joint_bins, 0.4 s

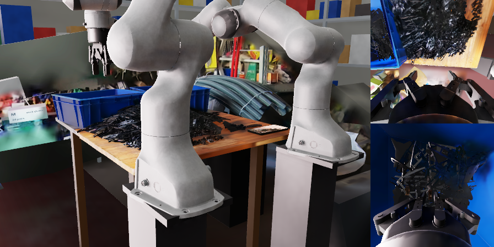R joints 10 60 -14 -61 14 123 -51, 789 -248 59, 6 1 -100, 3 -100 0, 24. L joints 6 -2 -11 -128 0 126 36, 516 225 243, 0 0 -100, -100 -6 0, 85. Camera -635 662 337, 80 -56 -23, -57 -82 0

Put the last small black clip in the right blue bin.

131 101 125 115 125 114 128 72 128 128 128 128 128 128 128 255
